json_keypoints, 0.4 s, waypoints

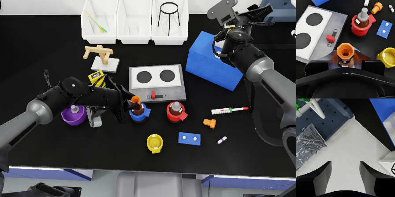R 530 -252 264, 89 -35 -30, 4 69 -72, 56. L 293 91 125, 28 -64 -72, -92 -39 0, 30. Camera -9 4 697, 48 6 -87, 4 -100 -4
{"right": {"points": [423.3, -209.7, 300.1, 528.3, -278.7, 291.8, 531.1, -225.8, 236.9]}, "left": {"points": [260.1, 167.9, 211.2, 270.6, 81.1, 125.3, 316.1, 100.6, 125.4]}}

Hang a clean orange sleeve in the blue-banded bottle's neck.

{"right": {"points": [423.2, -209.5, 299.9, 528.3, -278.4, 291.4, 531.0, -225.6, 236.8]}, "left": {"points": [259.9, 169.9, 200.1, 284.5, 88.4, 115.0, 302.9, 96.4, 115.0]}}
